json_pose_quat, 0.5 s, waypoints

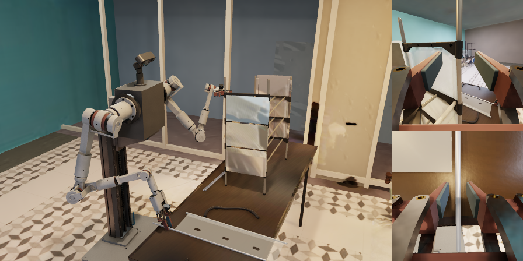R 281 -285 17, 37 -5 -93, -13 -99 0, 28. L 402 310 599, 42 -90 14, -90 -43 -5, 50. Camera 944 -1679 1114, -32 88 -34, 94 34 0
{"right": {"position": [0.281, -0.285, 0.017], "rotation": [0.011, 0.980, -0.064, 0.188], "gripper": 0.028}, "left": {"position": [0.402, 0.310, 0.599], "rotation": [0.390, 0.541, -0.367, 0.648], "gripper": 0.050}}

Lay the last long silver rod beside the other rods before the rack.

{"right": {"position": [0.281, -0.285, 0.018], "gripper": 0.000}, "left": {"position": [0.403, 0.310, 0.599]}}
